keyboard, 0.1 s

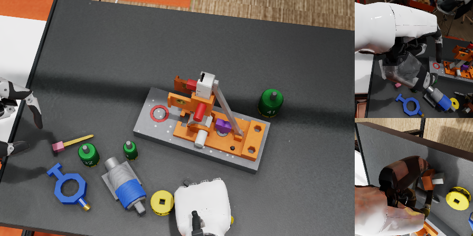R 29 735 141, 8 100 1, -21 0 98, 42, tips 11 76 184, 0 133 184, -11 82 116, -28 85 117, -46 87 119. L -193 546 216, 71 65 -25, -51 24 -83, 24, tips 6 -83 183, -4 -125 180, -16 -84 118, -33 -83 117, -51 -87 118. Camera 765, 0 91 41, 100 0 0

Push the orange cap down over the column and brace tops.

R> d1 z6 L> z4
